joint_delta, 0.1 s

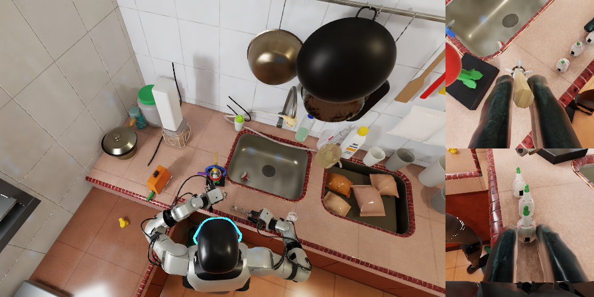R joints 8 -56 19 6 37 -17 48, 224 -160 21, 49 77 -41, 85 -53 1, 17. L joints -47 41 -37 -33 -44 64 -10, 291 -4 106, 47 -62 -63, -88 -39 -27, 12. Camera -105 -2 1131, 54 -2 -84, -1 -100 2

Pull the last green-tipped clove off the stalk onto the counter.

R497502499517502497506485 L500500500500500500500488
